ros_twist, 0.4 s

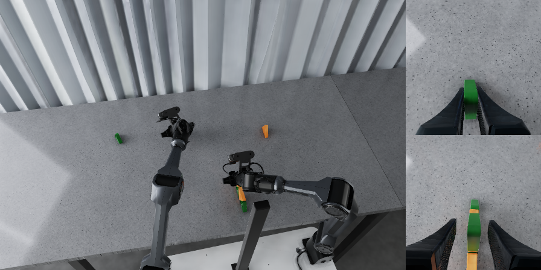R 286 -60 85, 58 -1 -81, -2 -100 0, 39. L 594 139 30, 60 13 -79, 22 -98 0, 13. Camera -319 202 1206, 59 -12 -80, -21 -98 0

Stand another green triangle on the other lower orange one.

right_twist: {linear: {x: 0.042, y: -0.039, z: 0.069}, angular: {x: 0.37, y: -0.11, z: 0.08}}
right_gripper: {position: 0.040}
left_twist: {linear: {x: -0.116, y: -0.058, z: 0.076}, angular: {x: 0.00, y: 0.01, z: -0.04}}
left_gripper: {position: 0.000}
